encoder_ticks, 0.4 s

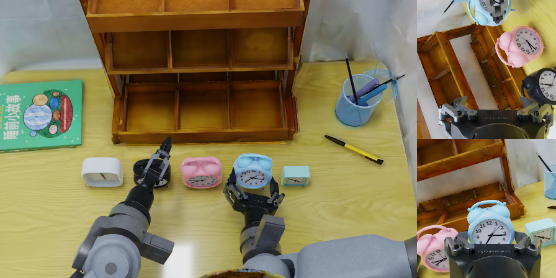R joints -16 56 -81 112 68 35 83, 464 -81 86, 91 -1 -41, -11 -97 -23, 85. L joints 80 -53 -2 -129 86 19 42, 468 112 179, 88 -24 -41, -30 41 -86, 101. Camera -1 20 1167, 45 0 -89, -1 -100 0
1861,2688,1125,3317,2819,2445,2991,85,2957,1441,2020,578,3029,2263,2521,101

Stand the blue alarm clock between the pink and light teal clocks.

1757,2696,1154,3189,2646,2454,2936,44,2957,1441,2020,578,3029,2263,2521,102
